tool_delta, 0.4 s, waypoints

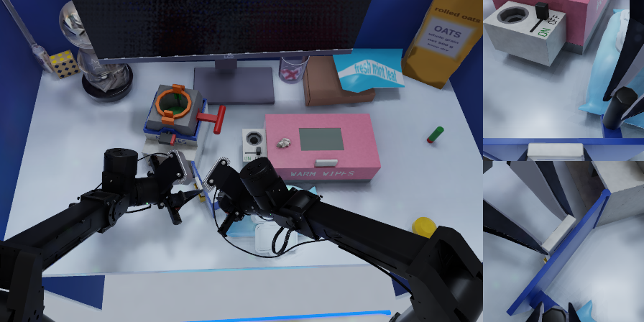R -27 771 316, -62 70 37, 51 0 86, 17. L -88 776 343, 80 49 35, 40 0 -92, 33. Camera 851, 2 89 46, 100 -2 0

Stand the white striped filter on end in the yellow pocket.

R500500500500500500485 L493497503502499500488
